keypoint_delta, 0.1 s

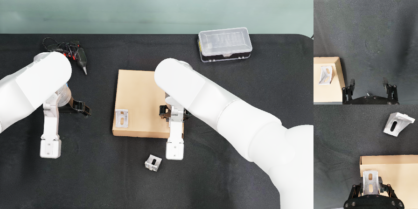R 52 1019 449, 1 99 11, -100 1 6, 35. L -229 969 440, 1 99 11, -100 0 3, 69. Camera 1088, 0 90 43, 100 0 0

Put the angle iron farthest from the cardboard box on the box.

R500504501463500503533499498 L500500500496500500505500500
